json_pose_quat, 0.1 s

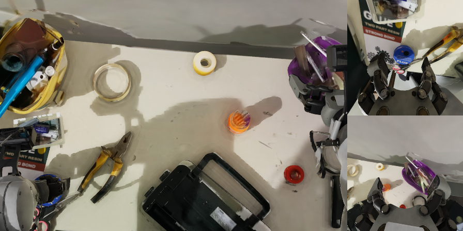R 457 -249 210, 81 11 -58, 13 -99 -1, 121. L 246 266 47, 19 2 -98, 15 -99 1, 88. Camera 224 3 925, 20 1 -98, 5 -100 0
{"right": {"position": [0.457, -0.249, 0.210], "rotation": [0.033, -0.886, -0.057, -0.459], "gripper": 0.121}, "left": {"position": [0.246, 0.266, 0.047], "rotation": [0.003, -0.993, -0.075, -0.094], "gripper": 0.088}}

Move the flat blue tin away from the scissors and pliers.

{"left": {"position": [0.240, 0.267, 0.040], "rotation": [0.005, -0.993, -0.080, -0.082], "gripper": 0.087}}
